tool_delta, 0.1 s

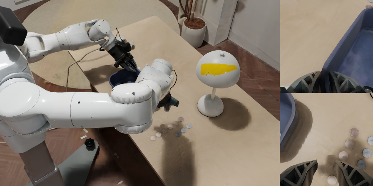R 92 996 818, 11 97 21, 90 -1 -44, 32. L -28 1039 1101, 65 71 -28, -36 -4 -93, 11. Camera 1086, 0 74 67, 100 0 0

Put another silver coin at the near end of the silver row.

R515463499502499495499 L500500500500500500493
